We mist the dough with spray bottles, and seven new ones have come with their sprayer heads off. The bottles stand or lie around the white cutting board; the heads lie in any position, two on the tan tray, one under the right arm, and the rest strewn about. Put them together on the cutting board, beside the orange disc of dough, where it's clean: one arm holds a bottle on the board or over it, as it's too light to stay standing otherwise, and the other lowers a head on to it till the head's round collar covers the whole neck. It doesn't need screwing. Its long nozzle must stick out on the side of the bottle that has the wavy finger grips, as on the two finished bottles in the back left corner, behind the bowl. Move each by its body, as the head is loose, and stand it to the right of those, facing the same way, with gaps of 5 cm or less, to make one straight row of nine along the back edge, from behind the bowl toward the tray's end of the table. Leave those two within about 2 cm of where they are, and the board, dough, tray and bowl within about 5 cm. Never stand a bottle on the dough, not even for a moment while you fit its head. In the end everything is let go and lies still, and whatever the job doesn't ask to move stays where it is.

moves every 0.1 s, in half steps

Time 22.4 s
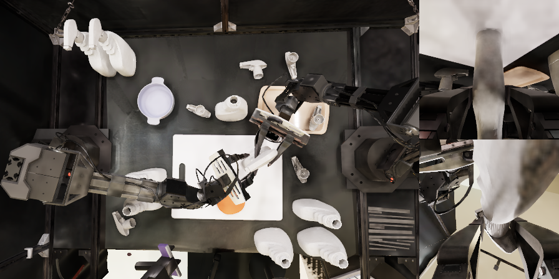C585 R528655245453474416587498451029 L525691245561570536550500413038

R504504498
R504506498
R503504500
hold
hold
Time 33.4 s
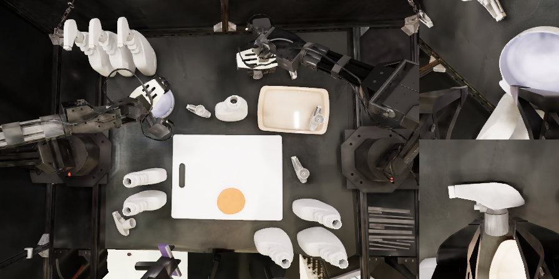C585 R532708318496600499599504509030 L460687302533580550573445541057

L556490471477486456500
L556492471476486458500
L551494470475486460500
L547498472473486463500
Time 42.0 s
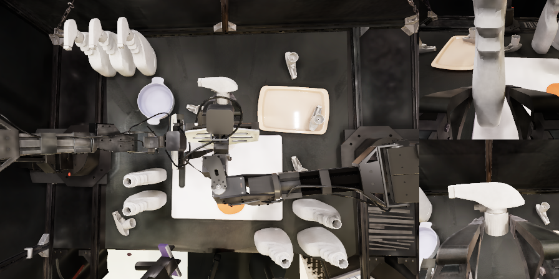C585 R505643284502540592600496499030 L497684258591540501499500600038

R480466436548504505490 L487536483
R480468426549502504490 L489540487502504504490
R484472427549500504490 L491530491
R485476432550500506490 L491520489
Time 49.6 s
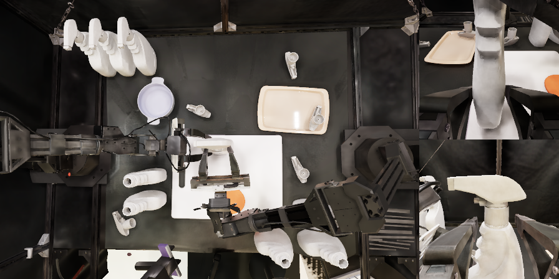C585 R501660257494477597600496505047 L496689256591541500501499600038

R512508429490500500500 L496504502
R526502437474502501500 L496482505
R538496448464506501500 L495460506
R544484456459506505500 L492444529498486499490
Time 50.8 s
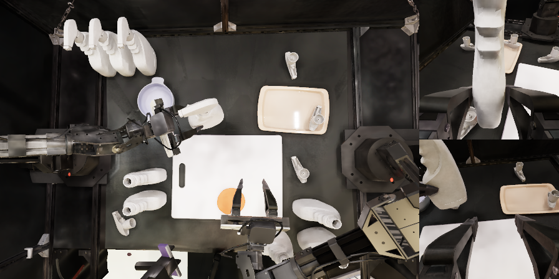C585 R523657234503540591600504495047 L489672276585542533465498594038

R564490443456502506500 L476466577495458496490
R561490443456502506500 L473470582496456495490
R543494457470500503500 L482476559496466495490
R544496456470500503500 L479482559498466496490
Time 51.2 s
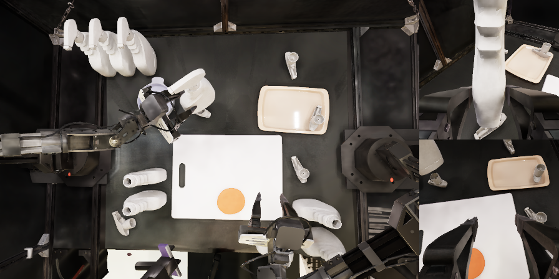C585 R532655227503559581599506492047 L484669287576542549446499584038

R555496448465500504500 L476482567500462497490
R543496457472500502500 L483484554500472497490
R546496454472500502500 L480490555500470497490
R552498449466502503500 L477496560500464500490
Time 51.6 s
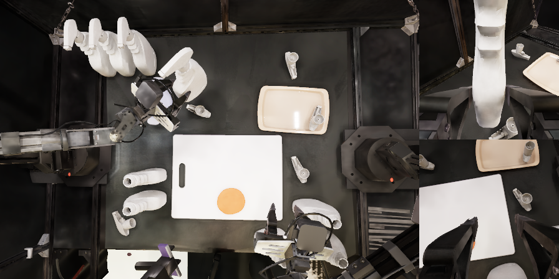C585 R540654221503573569599507488047 L479668297566541562431501573038

R544498456473500503500 L482498549502472501490
R548498451472498502500 L479500549501470498490
R554500445467500501500 L476504554501466498490
R547498452472500502500 L480502548501470498490
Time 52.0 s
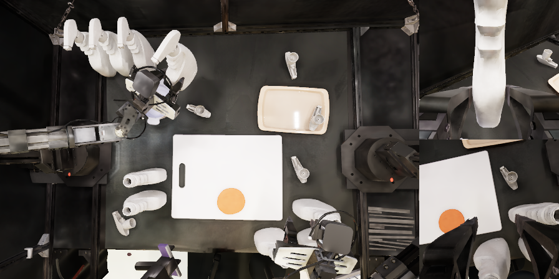C585 R550652212501586551598508484047 L473668307550541576417499555038

R548500451472500502500 L482502546500470497490
R555502444469500502500 L478506551500466497490
R547502452474500501500 L483506544501470498490
R545502451476500500500 L480510545501468498490
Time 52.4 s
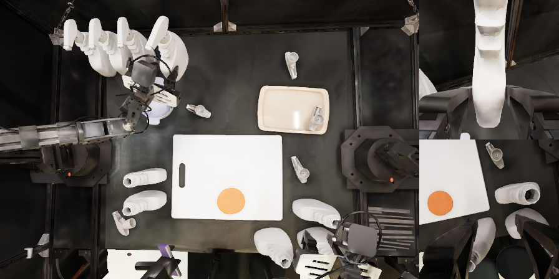C585 R558651205500594535598508481047 L468670314535541584408499539038

R546504450474502498500 L476512550501462498490
R548504448474500498500 L471518553500456500490
R544504450476500500500 L470518552500452497490
R538506458480500498500 L476520544500458497490
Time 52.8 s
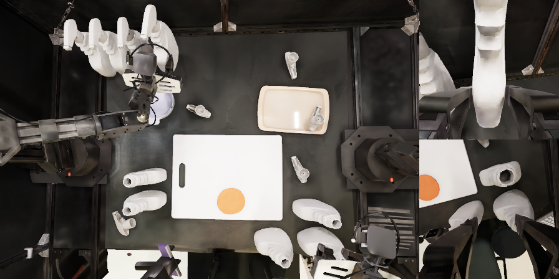C585 R565651197499598520597505477047 L462674323512542590401499513038

R533508462482500497500 L481520536501464498490
R529508464484500498500 L494532523501478498490
R530508462484500498500 L502544511501490498490
R522508474491498499500 L505530506
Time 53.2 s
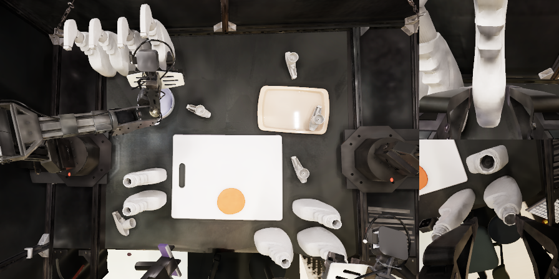C585 R570650193499600509597504475047 L460680326500542591400500500038

R518510476492498497500 L506528505
R518510476492498497500 L506532505
R518510476492498497500 L503536502
R512510479 L502524504
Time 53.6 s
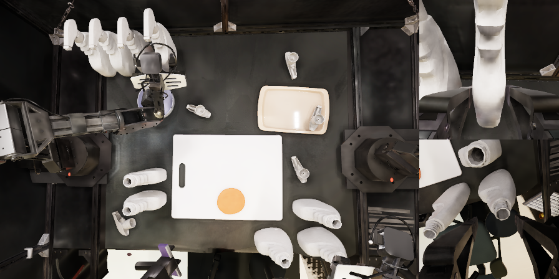C585 R572650190498600505597503474047 L461684326500542591400501499038

R511510481 L502522501
R510510483498498496500 L500522503
R510510483 L502524501
R510510483497498498500 L500522503
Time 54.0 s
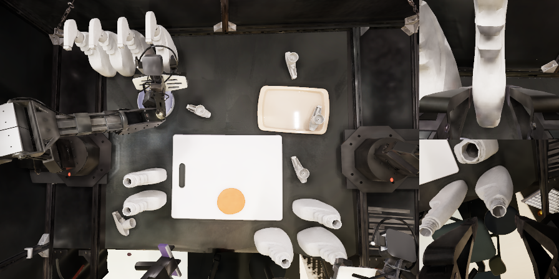C585 R573650189498600502596502474047 L461688326500541591400501499038

R513512482497498498500 L500522503
R513510482497498498500 L500520503
R509510484 L502516501
R507510487 L502510501
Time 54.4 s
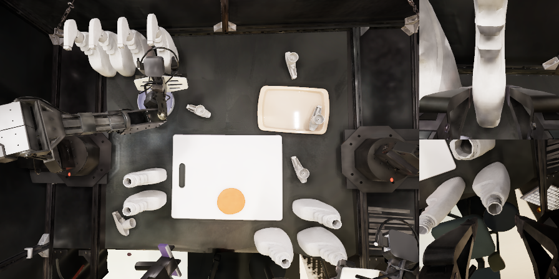C585 R574650188498600500596502473047 L461690326500541591400501500038

R505510489 L502506501
R504510491 L499506502
R504510491 L500504503
R504510491
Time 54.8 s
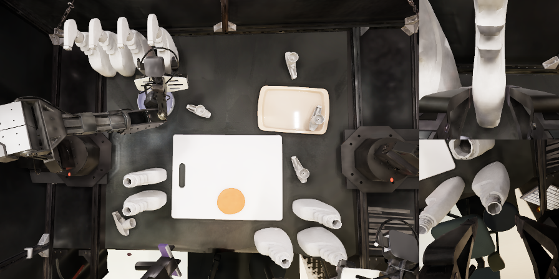C585 R574650187498600499596502473047 L461690326500541591400501500038

R503510492
R501508496
R502504497
R501502498
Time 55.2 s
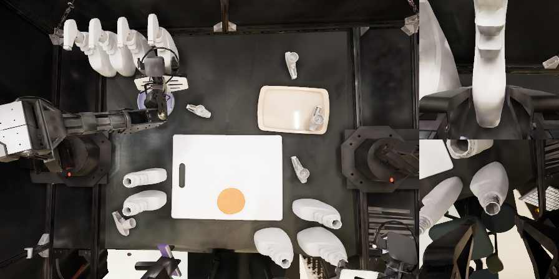C585 R575651186499600500597501474047 L461691327500541591400500500038

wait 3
R494522498498502499500 L498504499
R490544497498504499500 L500504500
R491554499 L500504500
R492552501
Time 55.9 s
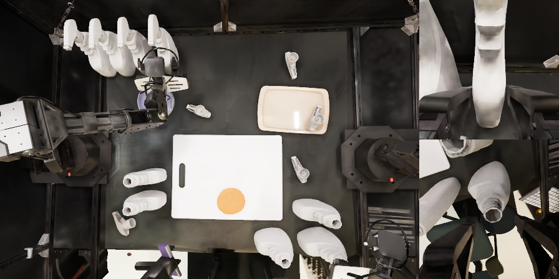C585 R575659185500600500597500474047 L461691326500542591400500500038

R492532504 L501500498500500500514
R495514504 L500500500500500500512
R495504504 L500500500500500500511
R495500504
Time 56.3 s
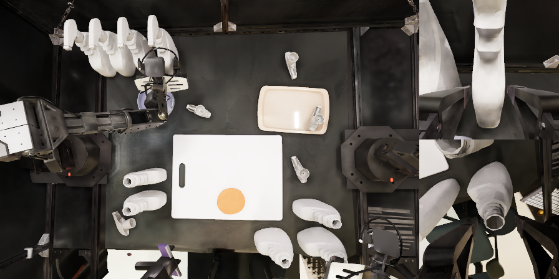C585 R574661185500600500597500474047 L461691327500541591400500500049

R495500504
R495500504
R496500505
hold
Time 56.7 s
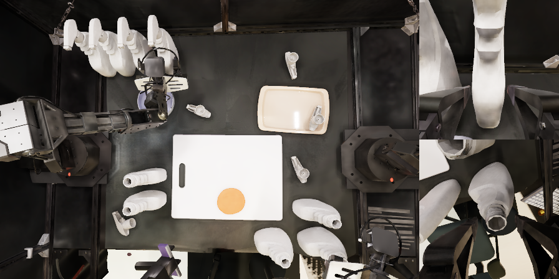C585 R574662186500600500596500473047 L461691327500541591400500500049

hold
R500500500500500500491 L500492483
R500500500500500500491 L501484464
R500500500500500500460 L503480455
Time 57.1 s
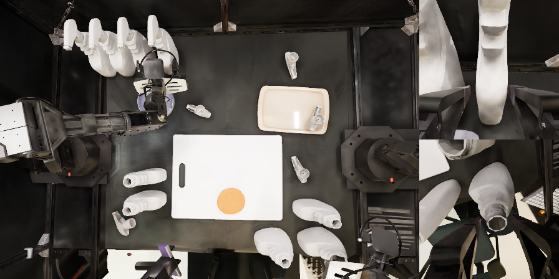C585 R574662186500600500596500473032 L460691324499542591400500499049

R500500500500500500461 L507476456
R500500500500500500476 L504478461
R500500500500500500480 L503478462
R500500500500500500480 L504466461
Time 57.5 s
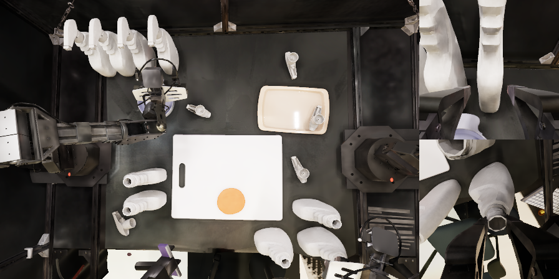C585 R574662186500600500596500473020 L460688318499542591400500499049

R500500500500500500480 L504454461
R500478500 L504464471
R500454500 L503480485
R498428503496502502490 L505490494
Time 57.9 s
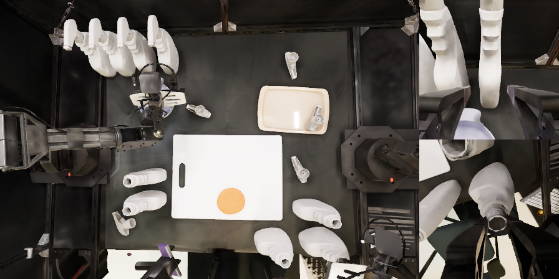C585 R574659186501600500596499473020 L460684314499542591400500499049

R499416509493504503490 L504492495
R499416512493506503490 L504492495
R500414517490506503490 L505492496
R500414520489506505490 L505496496
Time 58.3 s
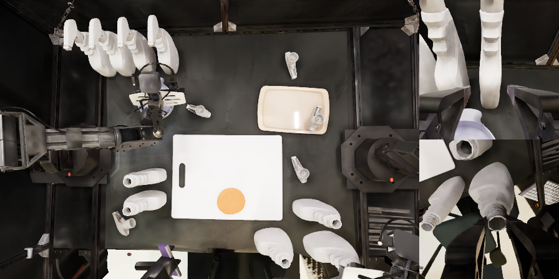C585 R574644189500600497595499470020 L460683314499542591400500499049

R498412523486508505490 L505496496
R499438514490504503490 L504498498
R498438516490504503490
R498428520488504506490
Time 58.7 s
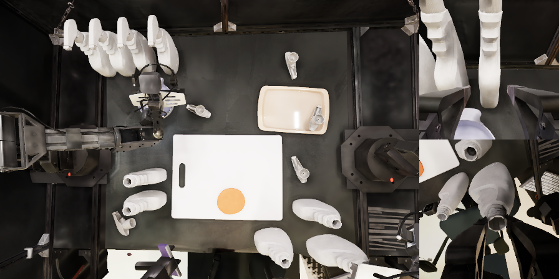C585 R574633192498600491594499465020 L460683313500542591400500500049

R497416528485504507490
R498438520489502505490
R493442520491502506490
R490434525489502509490
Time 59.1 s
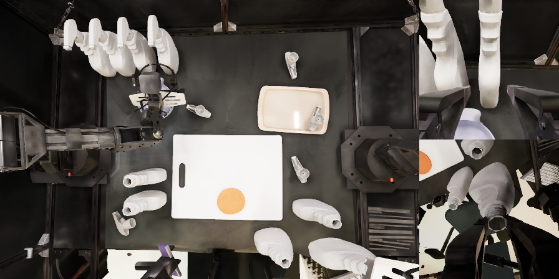C585 R573623196495599486593500463020 L460683313500542591400500500049

R485422531487502511490
R488442523490502507490
R476454527494500508490
R459454532495498511490
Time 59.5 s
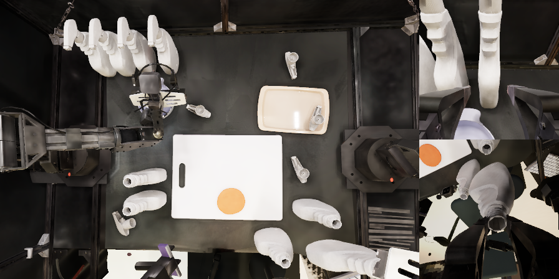C585 R571613201490597480592502462020 L460683313500542591400500500049

R454460533497500510490
R444484533501500506490
R438504531505498504490
R430516536508498503490
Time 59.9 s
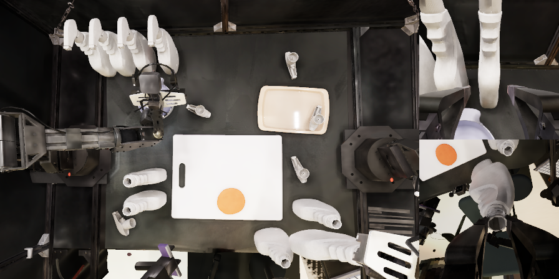C585 R562609208486597481592506462020 L460683313500542591400500500049

R431528537509498501490
R435538535507500500490
R439546537508500499490
R457534526507500497490
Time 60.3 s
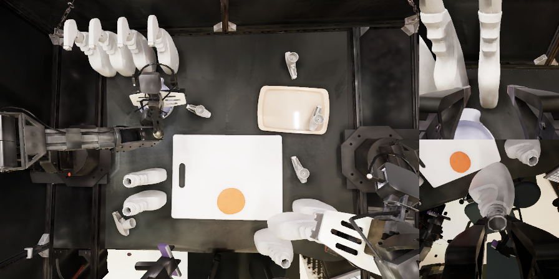C585 R550615214486598485592508463020 L460683313500542591400500500049

R464540526506498495490
R463550530509498494490
R456560537509498494490
R468542527505500496490
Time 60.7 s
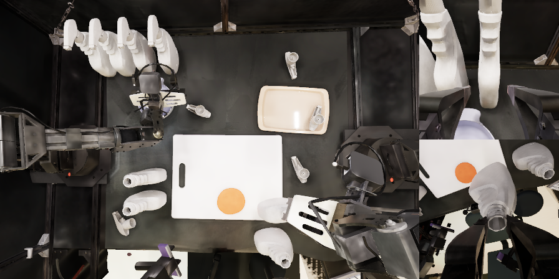C585 R543624220490599490593506463020 L460683313500542591400500500049

R474546526505498496490
R475556531506498495490
R472566539509498491490
R479548529506498495490
